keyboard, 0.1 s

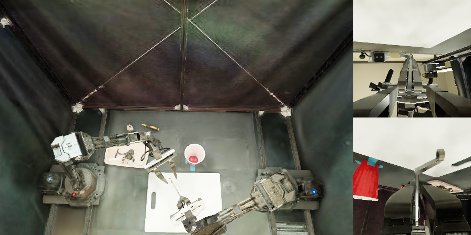R 24 1135 145, -22 77 60, -86 14 -48, 5. L -26 1083 226, 48 49 -72, 86 -12 50, 37. Camera 1239, 0 90 44, 100 0 0

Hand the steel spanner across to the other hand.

R> x5 L> d1 f1 s2
